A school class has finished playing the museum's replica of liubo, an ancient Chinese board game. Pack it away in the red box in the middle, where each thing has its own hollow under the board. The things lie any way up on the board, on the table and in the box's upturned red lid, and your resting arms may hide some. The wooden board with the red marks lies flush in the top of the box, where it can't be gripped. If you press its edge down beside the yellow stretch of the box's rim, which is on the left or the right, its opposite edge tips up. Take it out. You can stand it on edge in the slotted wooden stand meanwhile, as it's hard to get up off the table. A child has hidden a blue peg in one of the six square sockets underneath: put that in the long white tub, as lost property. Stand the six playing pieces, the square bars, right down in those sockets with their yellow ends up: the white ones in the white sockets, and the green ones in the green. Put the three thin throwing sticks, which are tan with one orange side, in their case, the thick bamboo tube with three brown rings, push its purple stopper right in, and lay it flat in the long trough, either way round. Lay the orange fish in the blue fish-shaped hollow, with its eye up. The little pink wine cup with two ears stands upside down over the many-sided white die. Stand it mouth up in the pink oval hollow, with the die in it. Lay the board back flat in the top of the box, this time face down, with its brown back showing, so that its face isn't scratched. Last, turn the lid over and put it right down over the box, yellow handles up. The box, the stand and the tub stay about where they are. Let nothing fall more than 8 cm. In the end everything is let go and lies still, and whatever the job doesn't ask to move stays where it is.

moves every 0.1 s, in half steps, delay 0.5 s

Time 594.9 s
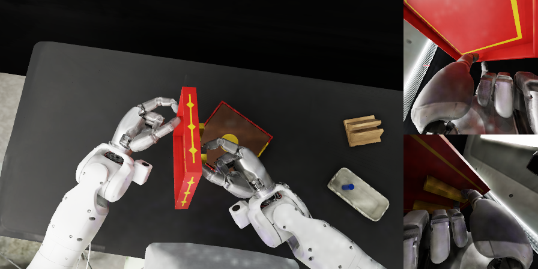C579 R497679269405471505506465407012e601679191 L484695296597482515494545589015e408697191

L494500499
L494500499
L494502499
L494502499
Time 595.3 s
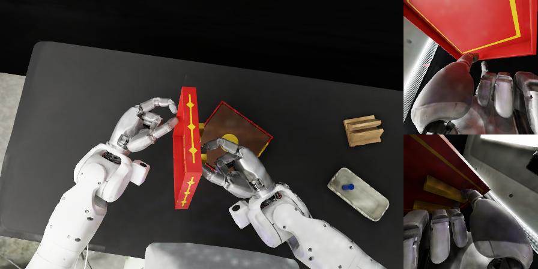C579 R497679269405471505506465407012e601679191 L483695295597482515494545589016e408696190

L496500499
hold
hold
hold
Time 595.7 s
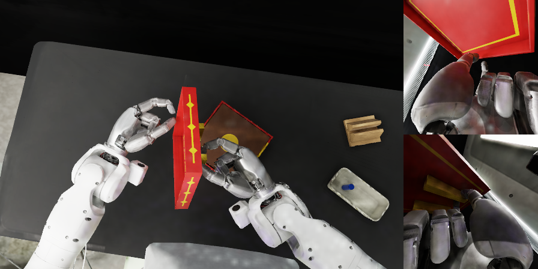C579 R497679269405471505506465407012e601679191 L482696295597482515494545589016e407696190

L489506504503500508500e492494501
L455520510513502526500e471482507
L414534519523504549500e447462513
L378542525530508568500e430444520
L353538529530514582500e425430525
L339524531525516585500e428420529
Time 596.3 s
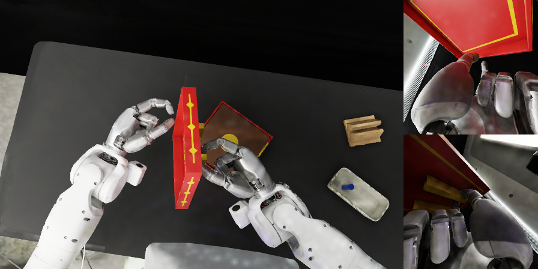C579 R497679269405471505506465407012e601679191 L481696295597483515494545589016e405695190

L335506532520516582500e434416529
L349490528515514575500e448420527
L382480522508510558500e463434521
L429484514504506534500e478458514
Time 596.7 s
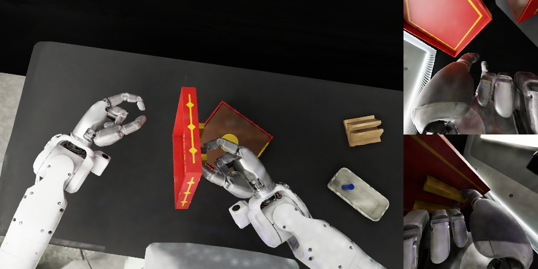C579 R497679269405471505506465407012e601679191 L460703299597521511484523596016e395686193

L475492506500502512500e493484505
L494500501
hold
hold
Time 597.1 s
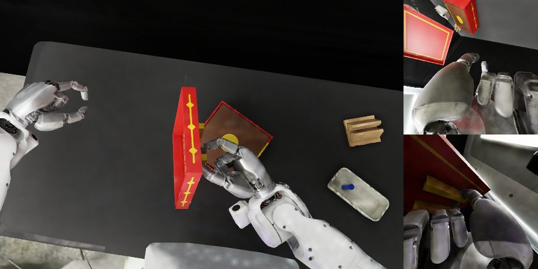C579 R497679269405471505506465407012e601679191 L428704306572570507488502599016e383671198

hold
hold
R494500499504498497490e499500504
R483504493511494492490e499494516
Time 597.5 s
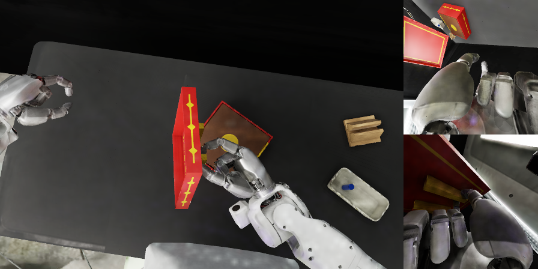C579 R497679269405471505506465407012e601679192 L422702307564576506490500599016e380666200

R467508485517486483490e499488533
R456512479526480473490e498480545
R449524472535474466490e496472558
R450538470542470460490e495462568
R458550471547466453490e494452572
R473566474550462447490e492440572
R495582485553462440490e490430573
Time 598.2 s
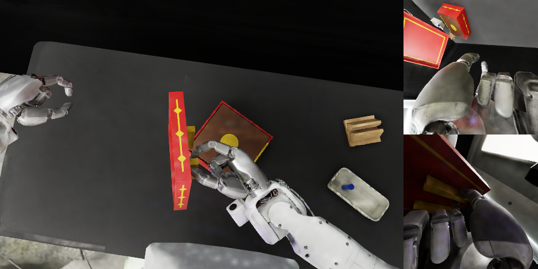C579 R492681266402480495510474404012e600677196 L422702307564576506490500599016e380666200

R522590498554462438490e489422567
R550592518554464436490e488416559
R573586536552466434490e486414551
R594572551548470435490e487414541
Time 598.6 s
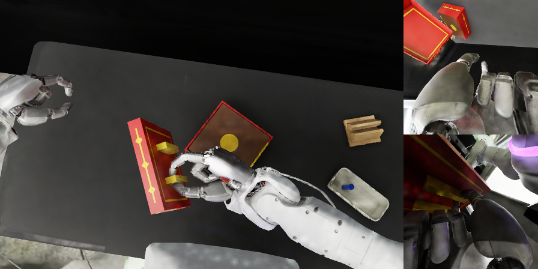C579 R482691259406518471529498404012e599668210 L422702307564576506490500599016e380666200

R606556563545474440490e487418531
R607538567538478447490e488426522
R596520561531484454490e489438516
R573508548523490466490e491454510
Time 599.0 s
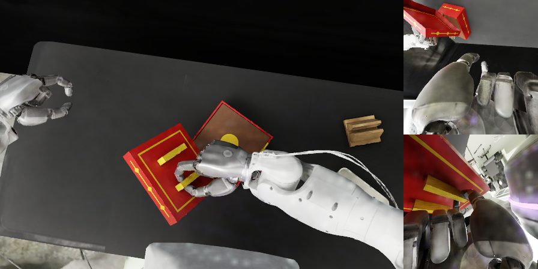C579 R490712260437569466558513419012e597652223 L422702307564576506490500599016e380666200

R544502531513494482490e495474505
R516500513505498493490e498492502
R503498504
hold
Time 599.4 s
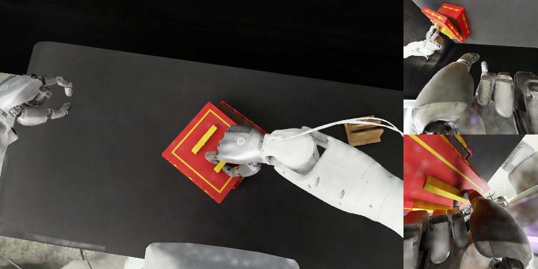C579 R512724272478596483576506435012e594637229 L422702307564576506490500599016e380666200

hold
hold
R500512502
R500524502
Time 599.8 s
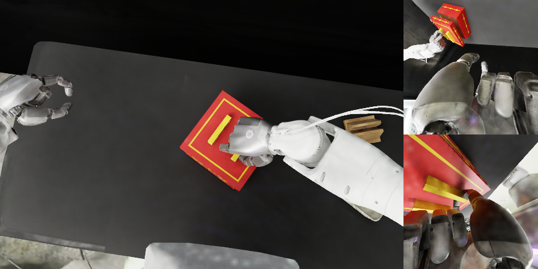C579 R520724278491599491579501438012e593631230 L422702307564576506490500599016e380666200

R500526500
R500522500
R500520500500502502490
R500518500
R500518500
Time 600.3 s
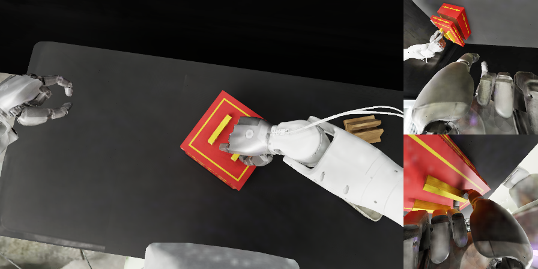C579 R520726278491599491578502438012e593632230 L422702307564576506490500599016e380666200

R500512500
R500510500
R500512500
R500510498
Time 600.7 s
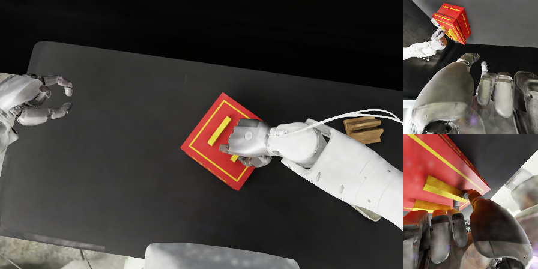C579 R520730278490599491578502437012e592635231 L422702307564576506490500599016e380666200

R500508500e491496508
R498510502e489496508
R498508502
R500508498
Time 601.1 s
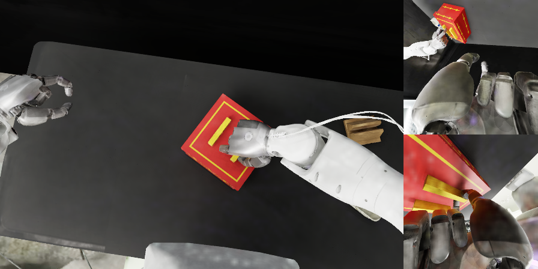C579 R520733278490599491578502437012e591637231 L422702307564576506490500599016e380666200

R500508500
R500506500
R500504500
R498504500
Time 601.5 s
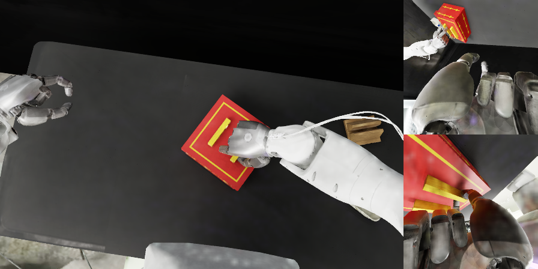C579 R520735278490599491578502437012e590637232 L422702307564576506490500599016e380666200

R498506500
R500508500
R500508500
R500506500
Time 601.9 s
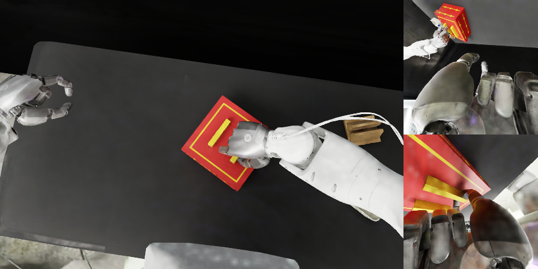C579 R520736278490599491578502437012e590638233 L422702307564576506490500599016e380666200

R500506500
R500506500
R500506500e491496506
R500506500e491494506
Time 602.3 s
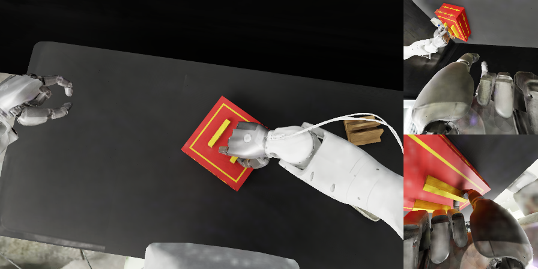C579 R520737278490599491578502437012e589638233 L422702307564576506490500599016e380666200

hold
hold
hold
hold
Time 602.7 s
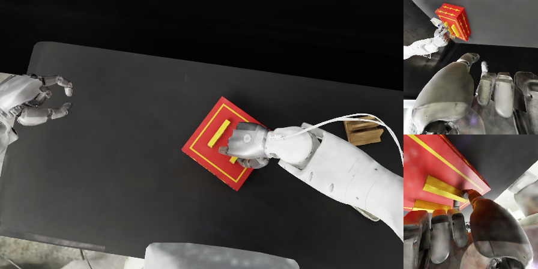C579 R520739278490599491578502437012e589639233 L422702307564576506490500599016e380666200

R500500500500500500517
R500500500500500500517
R500500500500500500513
hold
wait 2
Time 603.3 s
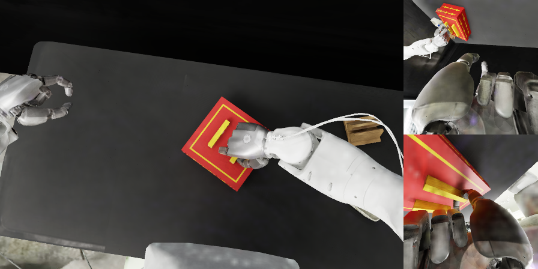C579 R520739278490599491578502437012e588638234 L422702307564576506490500599016e380666200

hold
hold
hold
R500488500
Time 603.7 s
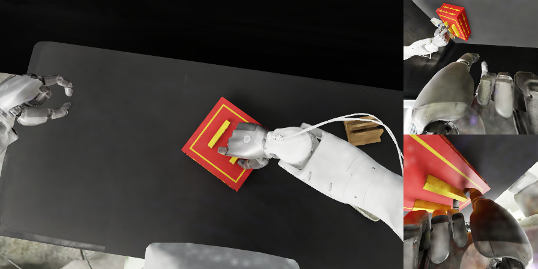C579 R520739278490599491578502437024e588638234 L422702307564576506490500599016e380666200

R500476500
R500472500
R500476500
R500486502
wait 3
R511498502498504500500e506498497
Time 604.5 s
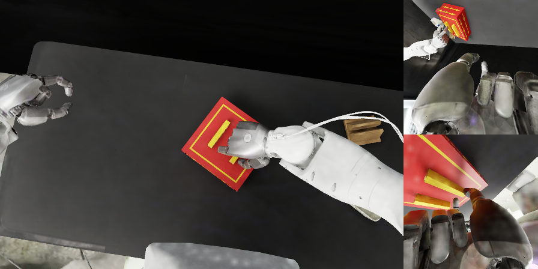C579 R520735278490599491578502437024e589636233 L422702307564576506490500599016e380666200

R538490510496514503500e522490486
R577480521494528503500e542480471
R608468528493542505500e557472456
R633456528493552509500e569468440
R648448525494560515500e574466422
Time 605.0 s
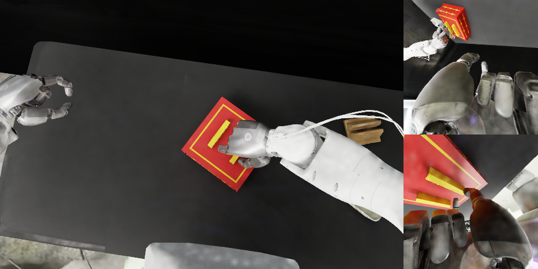C579 R520733278490599491578502437024e590634232 L422702307564576506490500599016e380666200

R655440518493568521500e574470408
R656436508494570525500e568476399
R650438497497570529500e559482393
R638442487499568533500e548492390
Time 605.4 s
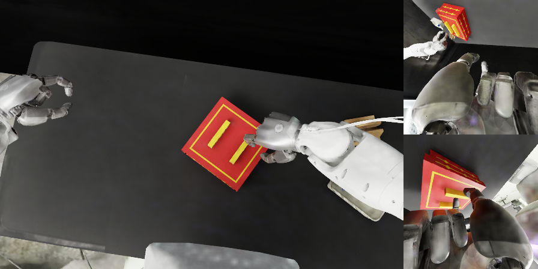C579 R538728282484598490560501420024e599630225 L422702307564576506490500599016e380666200

R621448482501562532500e537500394
R604456478501554532500e526508404
R583466478503544530500e517510420
R557478480504532522500e510510441
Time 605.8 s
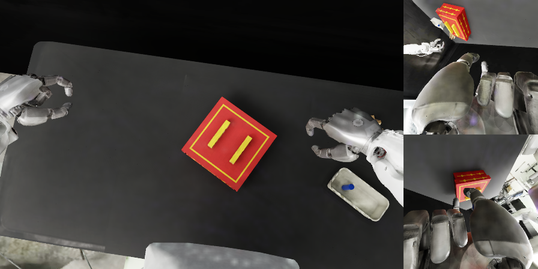C579 R570716285464593498514503401024e613625206 L422702307564576506490500599016e380666200

R533486488502518514500e504506465
R513494496501506506500e502502486
hold
hold
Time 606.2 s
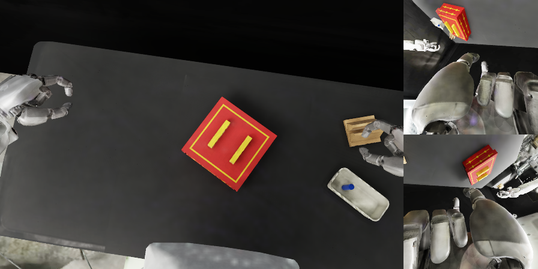C579 R594705281446582518470501405024e621624186 L422702307564576506490500599016e380666200

hold
hold
hold
hold
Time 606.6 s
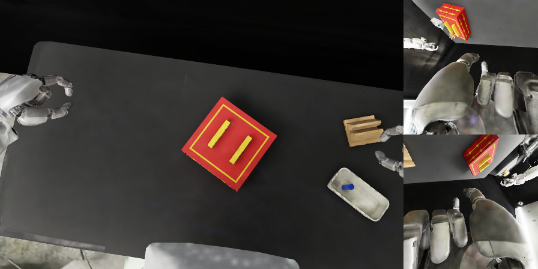C579 R600703279441577526460499409024e622626179 L422702307564576506490500599016e380666200

hold
hold
hold
hold
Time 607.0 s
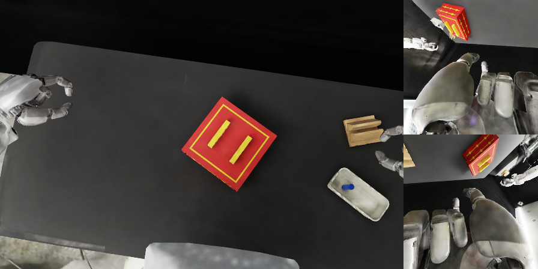C579 R600703279441577525460499408024e622626179 L422702307564576506490500599016e380666200

hold
hold
hold
hold
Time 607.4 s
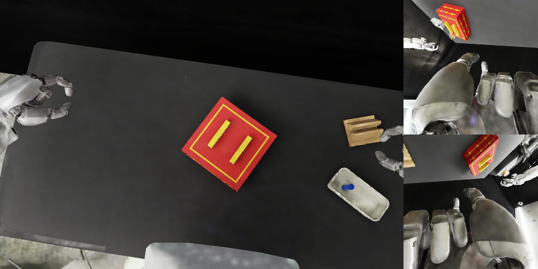C579 R600703279441577525460499408024e622626179 L422702307564576506490500599016e380666200

done
